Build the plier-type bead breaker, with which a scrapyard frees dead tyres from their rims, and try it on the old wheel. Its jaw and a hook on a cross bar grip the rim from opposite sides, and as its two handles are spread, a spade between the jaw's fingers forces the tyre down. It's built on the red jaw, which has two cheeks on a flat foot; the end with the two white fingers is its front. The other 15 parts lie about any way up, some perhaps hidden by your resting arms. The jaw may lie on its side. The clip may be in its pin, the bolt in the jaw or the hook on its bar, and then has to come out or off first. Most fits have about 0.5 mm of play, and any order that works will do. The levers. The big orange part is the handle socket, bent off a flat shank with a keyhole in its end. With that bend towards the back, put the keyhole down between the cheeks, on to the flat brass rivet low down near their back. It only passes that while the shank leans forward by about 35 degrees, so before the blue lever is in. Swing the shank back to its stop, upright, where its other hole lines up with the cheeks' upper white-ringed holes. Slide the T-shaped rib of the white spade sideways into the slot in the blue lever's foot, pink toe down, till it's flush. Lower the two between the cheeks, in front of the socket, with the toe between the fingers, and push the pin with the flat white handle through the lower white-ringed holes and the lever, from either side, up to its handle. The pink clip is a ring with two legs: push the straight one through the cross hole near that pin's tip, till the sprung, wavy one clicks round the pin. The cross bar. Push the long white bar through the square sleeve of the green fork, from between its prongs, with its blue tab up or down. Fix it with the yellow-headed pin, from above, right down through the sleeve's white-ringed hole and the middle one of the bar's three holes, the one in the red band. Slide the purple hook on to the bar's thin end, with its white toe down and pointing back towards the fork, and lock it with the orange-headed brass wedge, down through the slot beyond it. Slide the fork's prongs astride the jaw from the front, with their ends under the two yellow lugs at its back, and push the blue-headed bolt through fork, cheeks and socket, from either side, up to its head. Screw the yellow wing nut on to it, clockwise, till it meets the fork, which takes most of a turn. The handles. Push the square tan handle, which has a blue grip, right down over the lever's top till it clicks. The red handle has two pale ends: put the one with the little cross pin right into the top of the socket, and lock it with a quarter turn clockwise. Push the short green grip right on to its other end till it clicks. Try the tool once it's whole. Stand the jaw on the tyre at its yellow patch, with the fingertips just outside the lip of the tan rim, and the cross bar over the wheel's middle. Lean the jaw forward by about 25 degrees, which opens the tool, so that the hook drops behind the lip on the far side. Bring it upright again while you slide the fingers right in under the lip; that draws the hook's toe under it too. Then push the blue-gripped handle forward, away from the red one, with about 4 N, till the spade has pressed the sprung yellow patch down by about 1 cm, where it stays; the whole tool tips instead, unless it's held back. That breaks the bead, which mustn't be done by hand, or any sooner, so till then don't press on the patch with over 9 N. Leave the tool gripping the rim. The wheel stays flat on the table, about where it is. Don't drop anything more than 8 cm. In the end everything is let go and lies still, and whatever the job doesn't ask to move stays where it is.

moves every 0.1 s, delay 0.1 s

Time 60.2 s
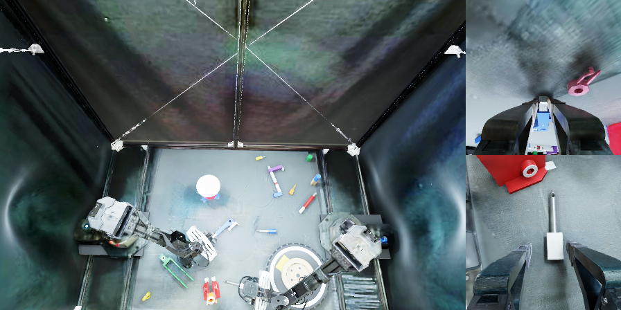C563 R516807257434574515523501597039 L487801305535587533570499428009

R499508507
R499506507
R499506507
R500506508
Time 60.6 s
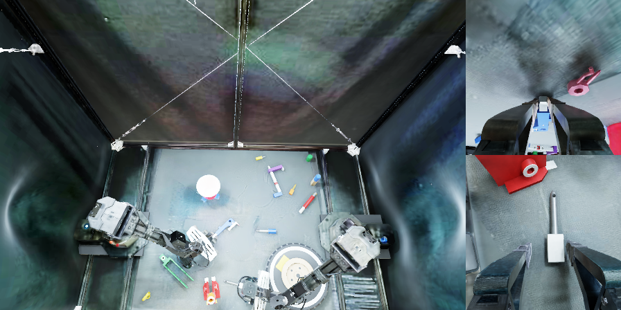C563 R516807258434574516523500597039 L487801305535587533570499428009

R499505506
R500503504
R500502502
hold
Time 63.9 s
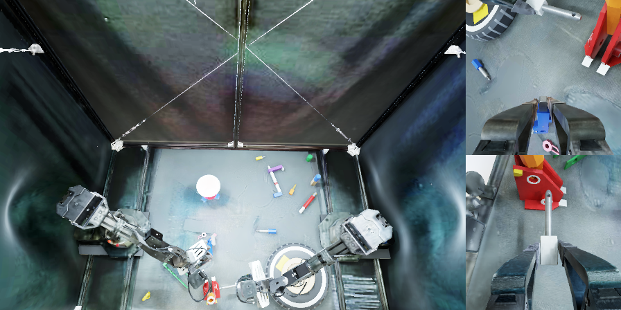C563 R510792260430571495480487597020 L479782281564577496560454565009

L502474477481483488491
L503474477482483488491
L502473477481481487491
L502471475480480486491
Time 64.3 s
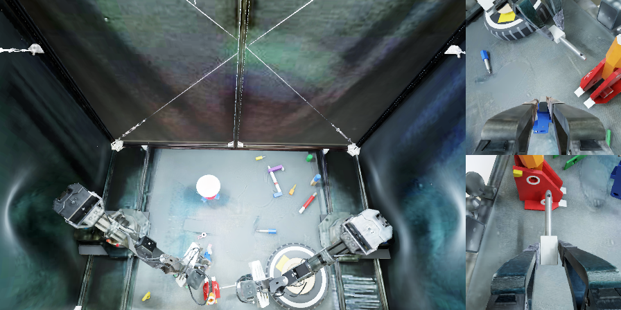C563 R510792261429571495480487597020 L477778273573568497533468589009

L503468472479478485491
L504466471477477485491
L504466470477477484491
L504468472478477485491
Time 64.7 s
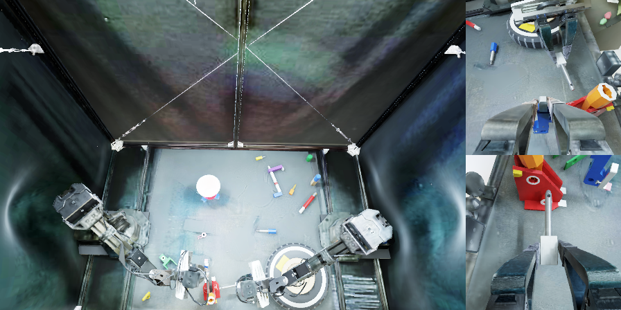C563 R510792261429571495480487597020 L476772264582557505499493600009

L503475478485485489491
L504480485491492492491
L504487491496497495491
L504488494499500496491
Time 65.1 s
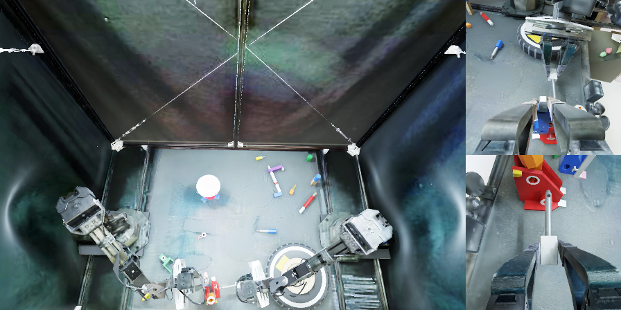C563 R510792261429571495480487597020 L476768258585551511483508598009

L504490493500501497491
L504490493499501497491
L503490493499502497491
L503490493500502497491
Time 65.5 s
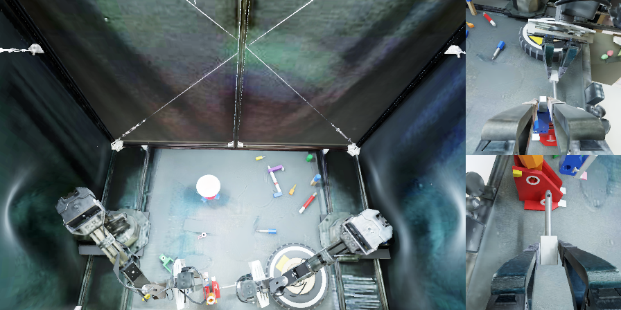C563 R510792261429571495480487597020 L476768258586551511483508598009

L502492493
L502494496
L501497498
hold
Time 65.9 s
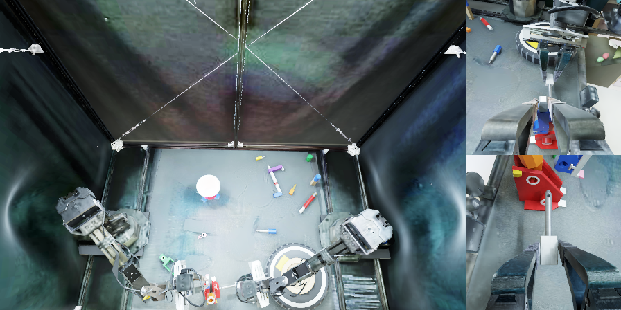C563 R510792261429571495480487597020 L477766257587549509484509598009

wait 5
L502504497501499499491
L503508493502498497491
L503507494502499497491
L501503496
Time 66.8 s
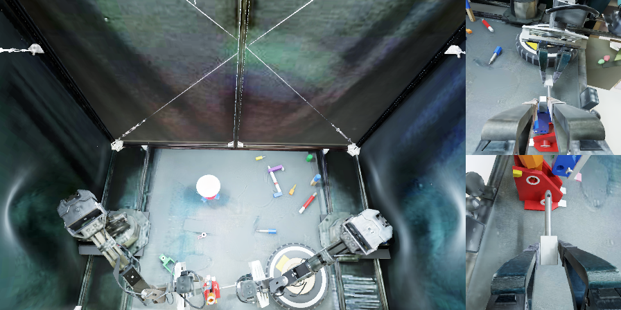C563 R510792261429571495480487597020 L478768255588547511483508598009

hold
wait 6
L500501500
L500502500
L500502499
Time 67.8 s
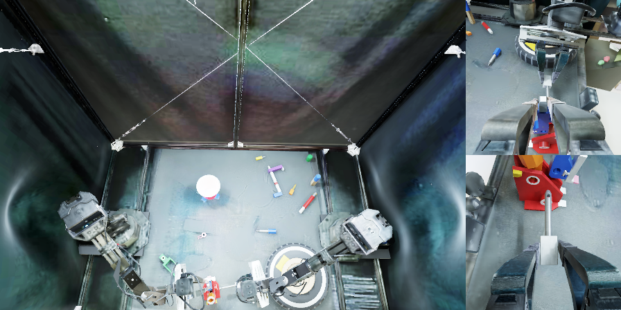C563 R510792261429571495480487597020 L478768255588546512483507598009

L500503499
L500502499
L500502499500499500491
hold
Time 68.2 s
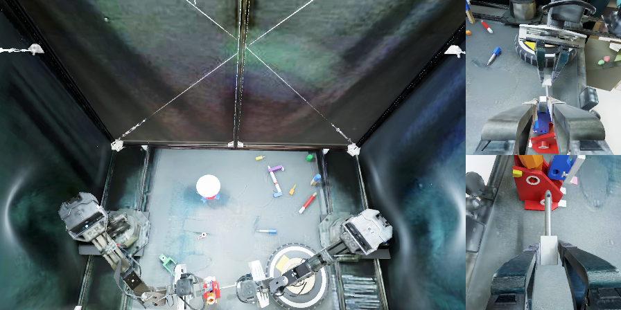C563 R510792261429571495480487597020 L478769254588546512483507598009

hold
L500502499
L500503498
L500503497
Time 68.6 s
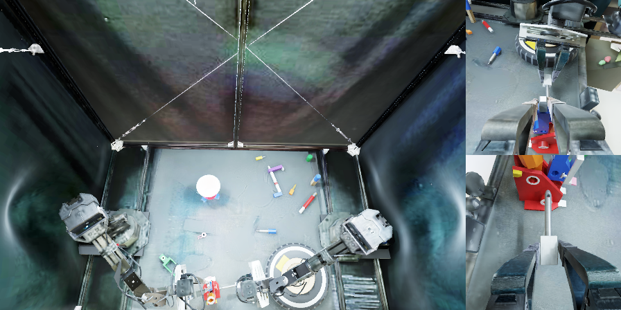C563 R510792261429571495480487597020 L478770254588546513482507598009

L500503497
L500502497
hold
hold
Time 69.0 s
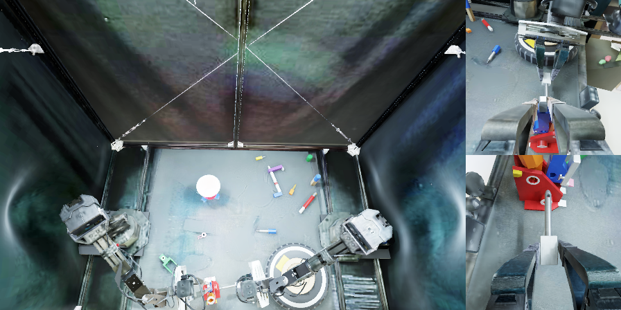C563 R510792261429571495480487597020 L478770254588546513482507598009

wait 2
L500503499
L500506500
L500506500
L500508501
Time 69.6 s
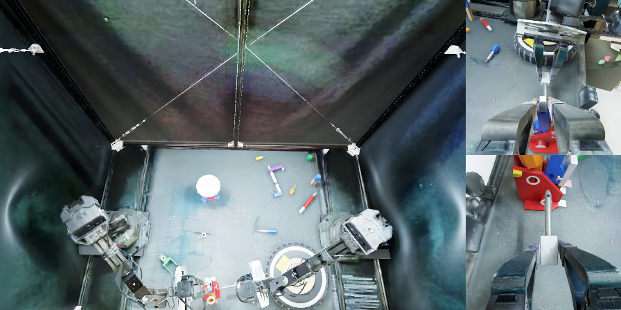C563 R510792261429571495480487597020 L478771253588546512482508598009

L500509503
L499508503
L499510504
L498511504
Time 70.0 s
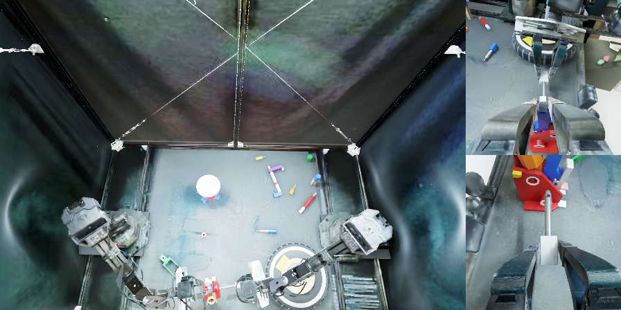C563 R510792261429571495480487597020 L478773252588545512482508598009

L498510504
L499511504
L499512504
L499510504
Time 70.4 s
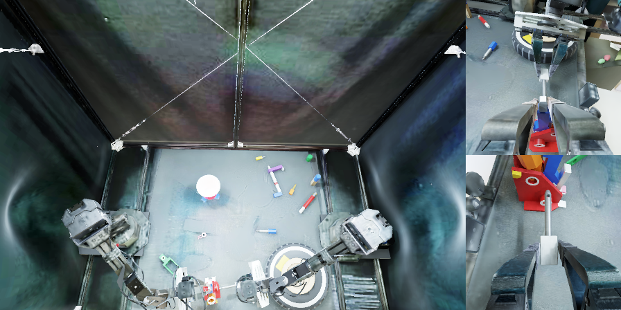C563 R510792261429571495480487597020 L478775252588545512482508598009

L498510504
L498511504
L498511504
L498511504
